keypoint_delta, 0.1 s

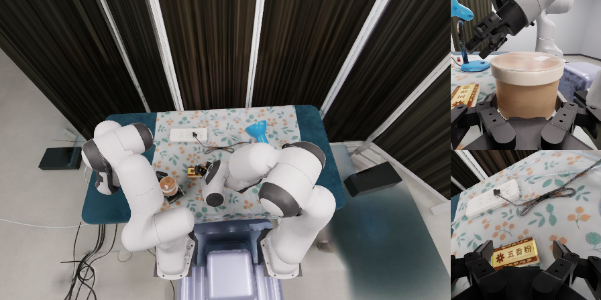R -93 1113 537, -15 67 73, 92 37 -15, 85. L -283 1141 441, 96 15 -22, -22 -3 -97, 75. Camera 1229, 0 86 50, 100 0 0

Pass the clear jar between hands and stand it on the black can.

R493501513506509500513509485 L502512494508509529495502491
